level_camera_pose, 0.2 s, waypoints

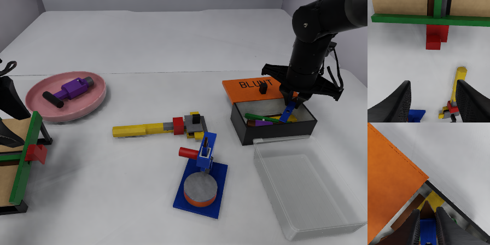R 262 359 472, 18 95 25, 80 1 -60, 15. L -260 267 283, 21 94 27, -16 -24 96, 45. Camera 427, 0 67 74, 100 0 0
R565590368518595525580501440015 L435567321521594527484476596045

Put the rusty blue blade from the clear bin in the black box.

R566592368518595525580500440000 L435566321521594528484475595045
